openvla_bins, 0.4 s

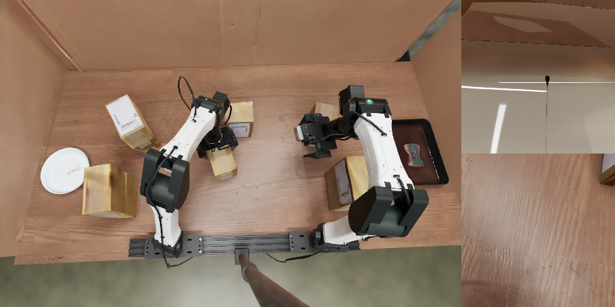R 238 -40 774, -51 23 83, -20 -97 14, 93. L -43 -5 868, 13 50 85, 94 -34 6, 94. Camera 908, -1 -32 -95

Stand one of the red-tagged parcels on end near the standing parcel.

128 128 128 128 128 128 254 129 134 132 125 128 127 255
